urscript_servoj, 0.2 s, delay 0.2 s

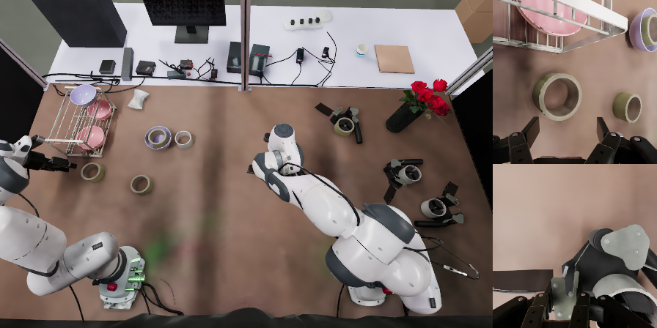R joints -85 -38 124 -116 43 130 20, 431 -130 93, -2 0 -100, -10 -100 0, 30. L joints 29 19 17 -120 -34 110 65, 400 801 130, 8 -56 -82, 1 -83 56, 75. Camera 3 3 1182, 38 -1 -92, 1 -100 1
servoj([-1.4883, -0.6681, 2.1679, -2.0203, 0.7447, 2.2688, 0.3522]) # right
rq_move(169) # right
servoj([0.5137, 0.3307, 0.3004, -2.0915, -0.5977, 1.9232, 1.1376]) # left
rq_move(37) # left

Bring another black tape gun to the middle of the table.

servoj([-1.6808, -1.0476, 2.1920, -1.3912, 0.8758, 1.9965, 0.9880]) # right
rq_move(255) # right
servoj([0.3257, -0.0121, 0.2824, -2.4032, -0.1658, 2.3016, 1.0911]) # left
rq_move(38) # left
